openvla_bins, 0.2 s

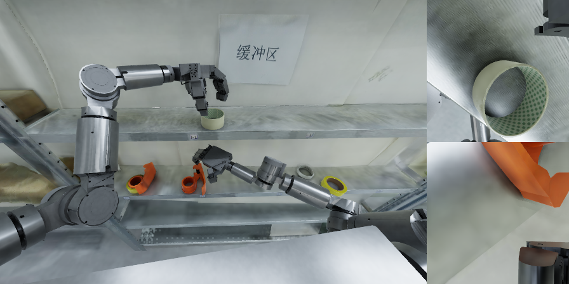R -24 140 730, -11 66 74, 40 71 -58, 106, tips -59 -36 150, -94 -157 147, -69 -176 144, -6 -90 63. L -14 -127 484, 29 88 39, 36 -47 80, 102, tips -59 59 143, -83 172 130, -61 199 127, -11 105 32. Base. Head -8 40. Camera 692, 1 -77 -64

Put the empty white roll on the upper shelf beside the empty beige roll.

128 128 128 128 128 128 224 128 128 128 128 128 128 128 128 128 128 128 128 125 132 122 126 136 130 208 128 128 128 128 129 128 128 129 128 128 128 128 128 128 128 128 128
